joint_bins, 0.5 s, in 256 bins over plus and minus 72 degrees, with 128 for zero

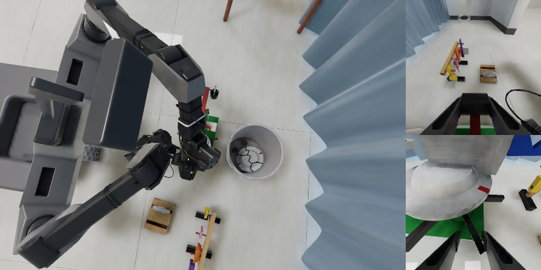R joints 50 158 -59 -69 -46 21, 241 -33 148, 58 0 -82, 3 -100 1, 34. L joints -47 139 -103 5 -8 57, 310 -120 284, -5 -63 -77, -100 7 0, 36. Camera 365 -89 1080, -2 16 -99, 99 15 0

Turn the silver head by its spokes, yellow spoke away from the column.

132 130 119 137 124 131 90 128 128 128 128 128 128 0
